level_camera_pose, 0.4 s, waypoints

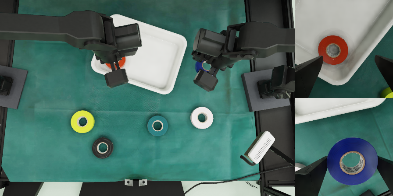R 227 706 220, -11 99 7, 50 -1 87, 71. L -73 704 230, 13 99 4, 29 0 -96, 86. Camera 794, 4 99 16, 100 -4 0
R557677305489599507550499587071 L482676307513599504529500404086

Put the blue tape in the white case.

R557677305489599507550499587060 L483681273521598497488500401086
